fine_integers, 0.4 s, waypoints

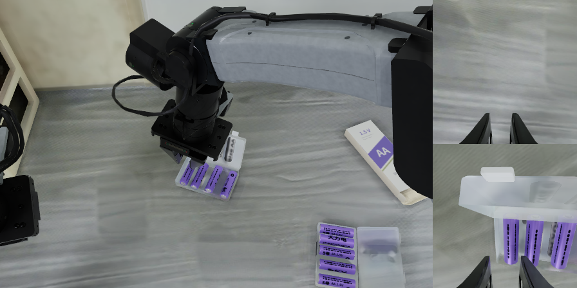R 309 73 50, 9 17 -98, -40 -90 -19, 23. L 179 280 122, 41 6 -91, 17 -99 1, 17. Camera -59 37 551, 62 -2 -79, -6 -100 -2
30945,7330,5038,-28933,6202,-763,2294,17874,28011,12174,-30310,-2595,-6587,1678

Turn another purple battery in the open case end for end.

30937,7463,5058,-28886,6175,-746,1786,17877,27985,12181,-30308,-2605,-6589,1800
